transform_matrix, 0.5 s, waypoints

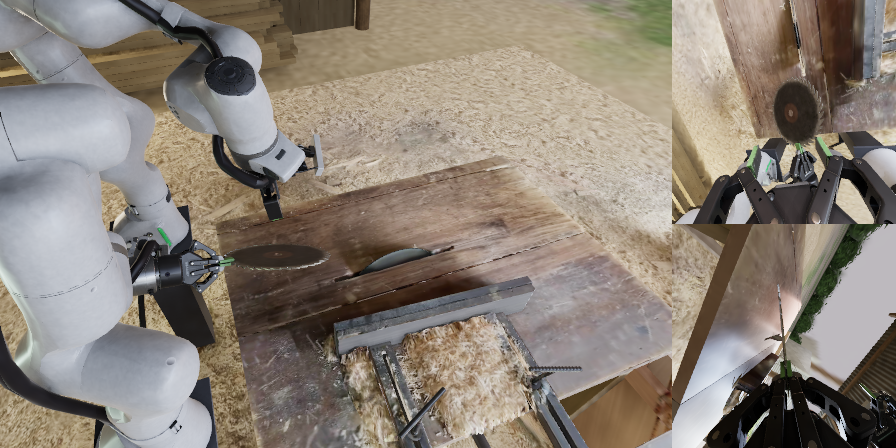R 175 20 123, 95 12 -29, 17 59 79, 4. L 306 -8 316, 13 27 -96, -8 -96 -28, 88. Camera 228 -650 899, 22 66 -72, 95 -32 0
right matrix: -0.264 0.166 0.950 0.175 0.797 0.593 0.118 0.020 -0.544 0.788 -0.289 0.123; gripper: 0.004
left matrix: 0.988 -0.084 0.131 0.306 -0.117 -0.957 0.266 -0.008 0.103 -0.278 -0.955 0.316; gripper: 0.088

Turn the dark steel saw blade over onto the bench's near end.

right matrix: -0.136 0.102 0.986 0.155 0.939 0.332 0.095 0.008 -0.317 0.938 -0.140 0.072; gripper: 0.000
left matrix: 0.999 -0.024 0.038 0.377 -0.027 -0.996 0.080 0.053 0.036 -0.081 -0.996 0.357; gripper: 0.087
